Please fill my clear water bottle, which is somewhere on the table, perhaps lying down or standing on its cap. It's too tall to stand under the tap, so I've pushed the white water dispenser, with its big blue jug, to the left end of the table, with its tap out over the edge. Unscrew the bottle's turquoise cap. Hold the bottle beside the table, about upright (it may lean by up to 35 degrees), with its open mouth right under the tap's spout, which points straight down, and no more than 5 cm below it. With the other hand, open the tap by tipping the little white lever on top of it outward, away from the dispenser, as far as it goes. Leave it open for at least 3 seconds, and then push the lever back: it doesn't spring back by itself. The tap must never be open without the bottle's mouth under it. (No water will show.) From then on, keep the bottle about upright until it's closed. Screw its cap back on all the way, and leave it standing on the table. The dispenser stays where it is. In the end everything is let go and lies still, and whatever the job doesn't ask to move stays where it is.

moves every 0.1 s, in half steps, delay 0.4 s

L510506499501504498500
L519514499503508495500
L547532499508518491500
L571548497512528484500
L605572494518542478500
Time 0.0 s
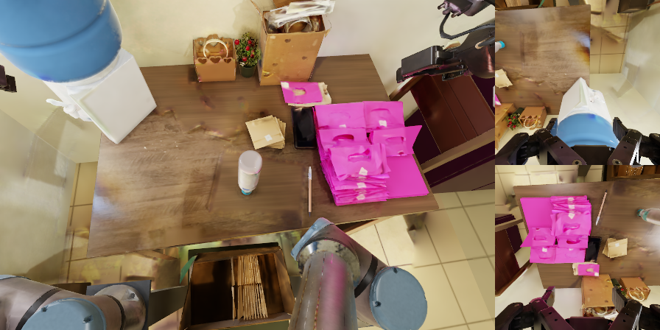C566 R584588335493588547401497490087 L403582315496587549400501491087

L632590492523554472500
L657604490530564469500
L671614489534572466500
L679618486538576467500
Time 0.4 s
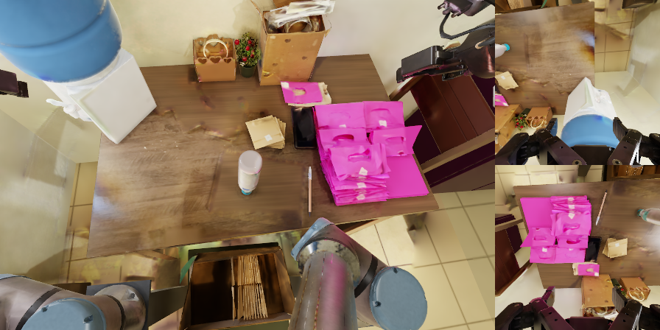C566 R584588335493588547401497490087 L407586315503586551400505497087

L685622485541578466500
L682620481544580468500
L679618479545578471500
L670614474544576472500
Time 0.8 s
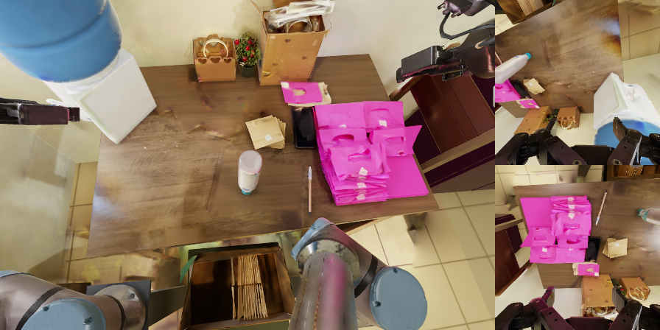C566 R584588335493588547401497490087 L425598315527578557404516523087

L662608472546574473500
L651600468545570475500
L644594468544566477500
L638590469542564476500
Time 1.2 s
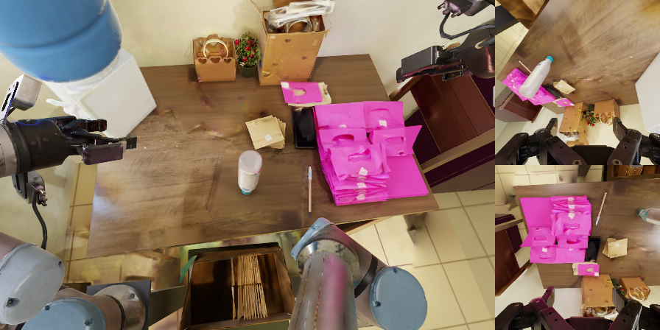C566 R584588335493588547401497490087 L447613314555562556420521556087

L637590471542564476500
L633600474538560478500
L630612476535558479500
L614618479529550482500
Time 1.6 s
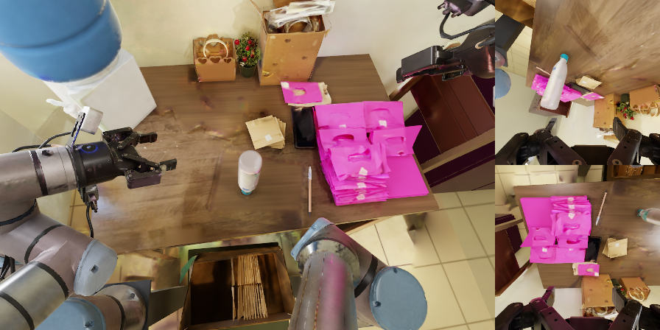C566 R584588335493588547401497490087 L466625312576546546442516580087

L599620481522542485500
L574602485515530490500
L555584488508520493500
L535556492505512496500
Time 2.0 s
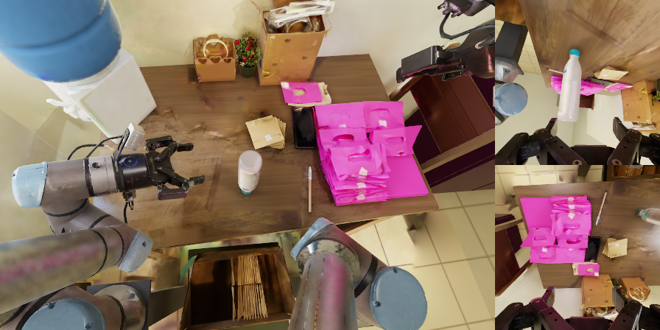C566 R584588335493588547401497490087 L483636309590532531465506594087

L521534496502506497500
L511518497
L505508499
L503504499
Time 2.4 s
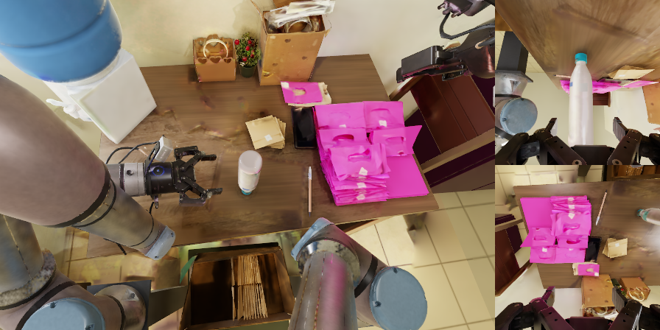C566 R584588335493588547401497490087 L493649308595525520479501598087

hold
hold
hold
hold
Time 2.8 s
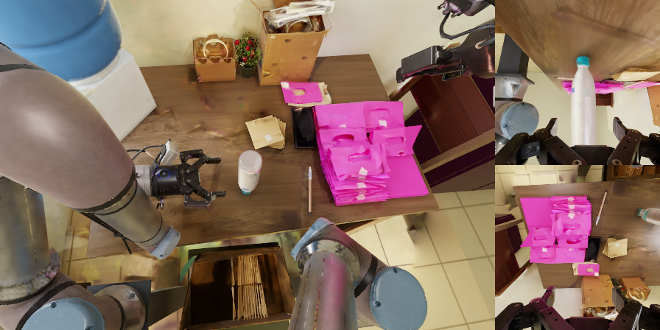C566 R584588335493588547401497490087 L494652307595524519481500598087

hold
L510500503
L522504506
L549508512
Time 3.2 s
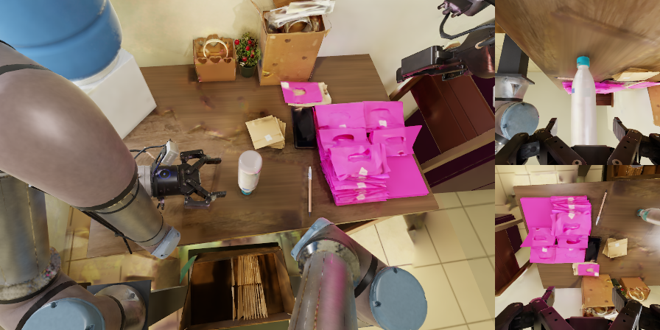C566 R584588335493588547401497490087 L495652307595524518481500598087

L573514517
L595518520
L607520523
L596518519500500500488
L580514517500500500488
L554510511500500500460
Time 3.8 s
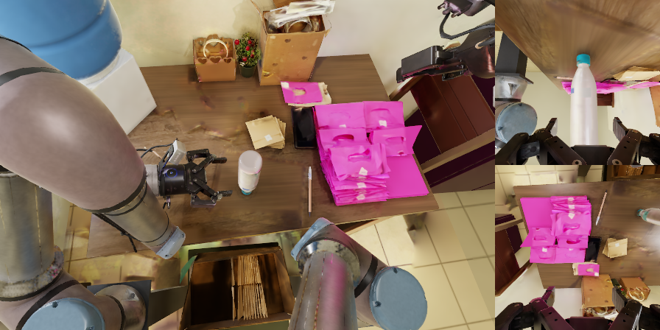C566 R584588335493588547401497490087 L500653309595524518481500598087

L534506506500500500460
L519504504499500502460
L508502502499500502460
L503502502499500502460
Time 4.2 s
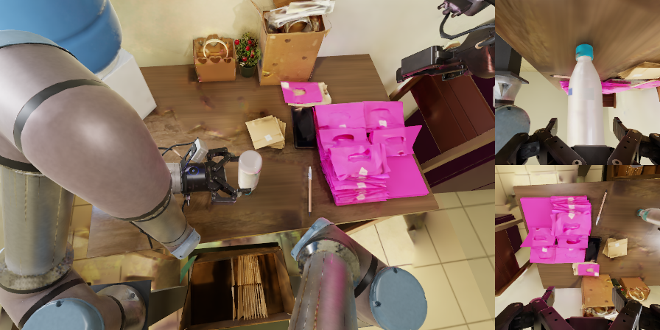C566 R584588335493588547401497490087 L512655311595524518481500598082

L502500501500500500460
L500500500500500500460
L500500500500500500460
hold
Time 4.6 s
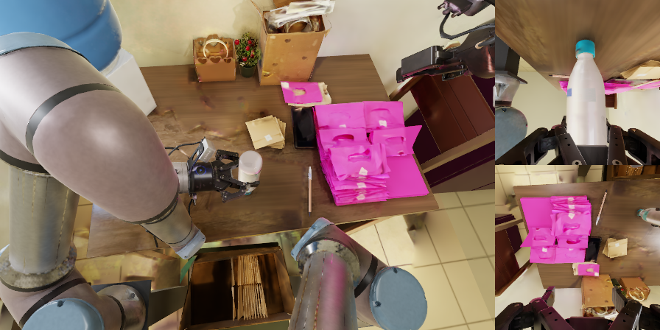C566 R584588335493588547401497490087 L514656311595524518481500598053

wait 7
R500500500500500500474 L500488500
R500500500500500500474 L501476503
R488502500500502504474 L493452505493496500490
R478504501499504506490 L484432507486494501490
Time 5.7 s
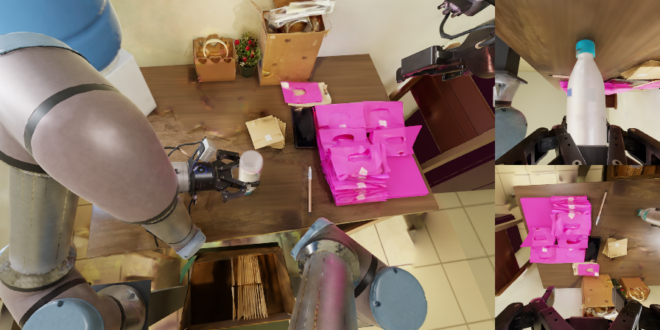C566 R584588335493588547401497490087 L514656311595524518481501598052

R447508504496508514490 L462418510466484503490
R418512505494512522500 L441410514447476504490
R376518506488518532500 L411422518419464504490
R345522507483522541500 L387434520397452505490
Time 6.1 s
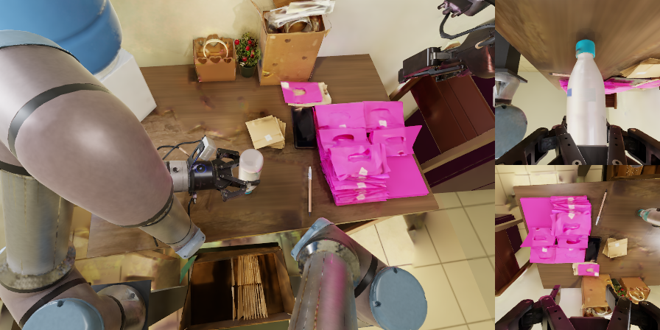C566 R584588335493588547401497490066 L514653312595525518481501598052

R318526507477526547500 L365454521381442502490
R301528504471530550500 L353468521370432501490
R290528503466532550500 L346480521368424497490
R284528501463532548500 L345488520365418493490
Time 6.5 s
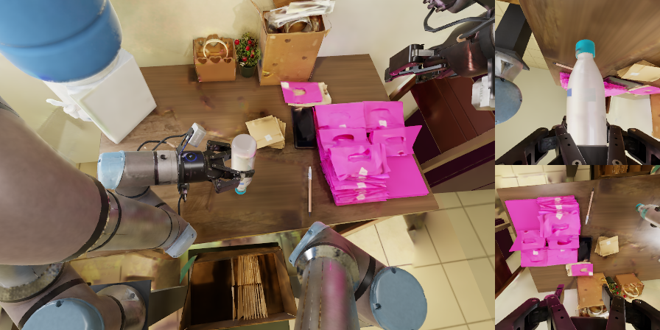C566 R575589336487588545401488495061 L508643314593530521472521594052

R281526502459532543500 L345494520367414490490
R279528501453534540500 L346498519368410488490
R279528501451536536500 L347498520370408484490
R279528501447538532500 L349498521373404484490
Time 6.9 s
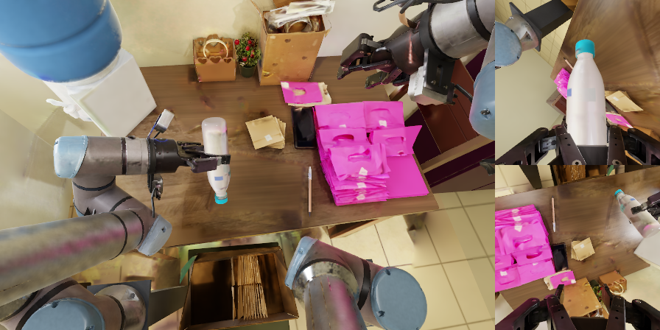C566 R552593337474589538406469509061 L491639317586544526450562561052

R279528501444540528500 L352498520376402479490
R278528500442542524500 L353498518378400475490
R277528502441546519500 L358504517380404467490
R277528502440548516500 L363510517383406459490
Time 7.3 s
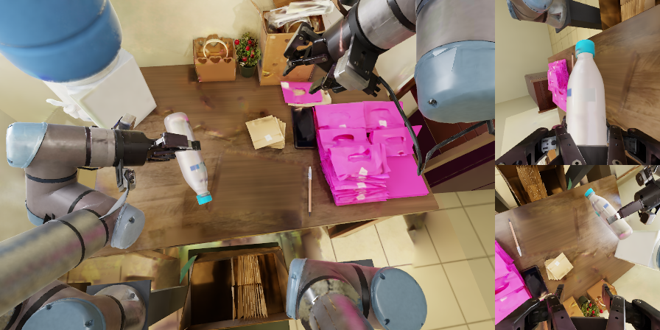C566 R526596337463589526415456529061 L472639320578556529442582498052

R277530502438552510500 L365530521388414446490
R278530500439554506500 L366550524393418433490
R279530501439556501500 L365574525406428420490
R279532501438556499500 L361592528418434410490
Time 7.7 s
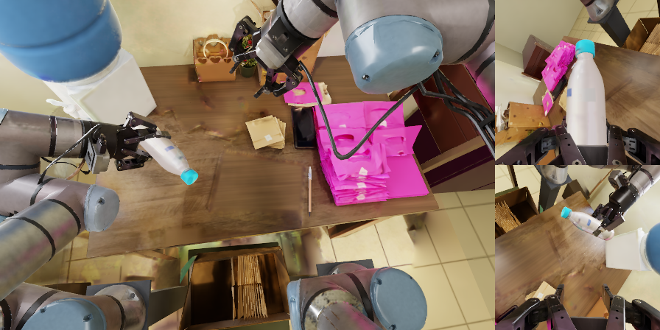C566 R500599338456589511427458554061 L454639322572564528464569437052

R286544498443550495500 L368596525436444412490
R293556493447546492500 L374596521452452416490
R314580486456534493500 L399578515468462432490
R331600480465524493500 L420562511478470446490
